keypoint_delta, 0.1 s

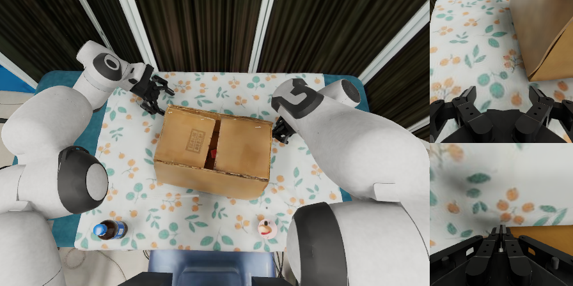R 215 790 341, -36 93 5, -17 -1 -98, 1. L -185 789 469, 69 71 -17, -24 0 -97, 85. Camera 839, -1 93 36, 100 1 0

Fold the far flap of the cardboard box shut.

R492501503499499498500500507 L500500500498500496500501504
